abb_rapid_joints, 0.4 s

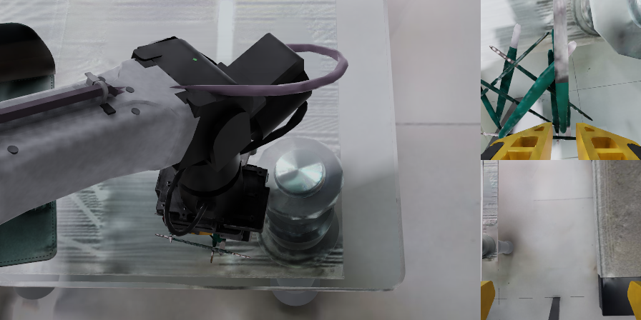R joints -13 77 98 -83 -6 -10, 279 -357 306, 49 0 -87, -3 -100 -1, 94. L joints -43 111 76 -55 1 -35, 255 69 27, -1 0 -100, -15 -99 0, 15. Camera -5 1 696, 44 7 -89, 3 -100 -6
T_ROB_R: MoveAbsJ [-13.5,77.3,98.4,-82.8,-6.3,-10.1], vmax, fine, tool0;
T_ROB_R: g_MoveTo 94.0;
T_ROB_L: MoveAbsJ [-43.3,111.3,76.2,-55.2,0.7,-34.8], vmax, fine, tool0;
T_ROB_L: g_MoveTo 15.2;

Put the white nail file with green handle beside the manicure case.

T_ROB_L: MoveAbsJ [-43.1,112.0,75.3,-53.8,0.4,-34.5], vmax, fine, tool0;
T_ROB_L: g_MoveTo 13.3;
